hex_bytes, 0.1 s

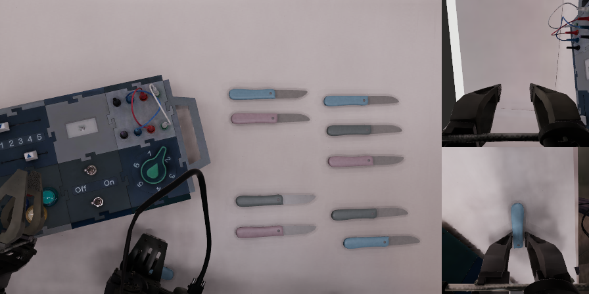R -54 831 -145, 2 100 6, -40 6 -91, 22. L -182 583 8, 30 -1 95, 1 100 0, 44. Camera 844, 11 99 9, 99 -11 0

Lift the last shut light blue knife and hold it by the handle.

8187E977980180A824FFF8008008008008008005C2
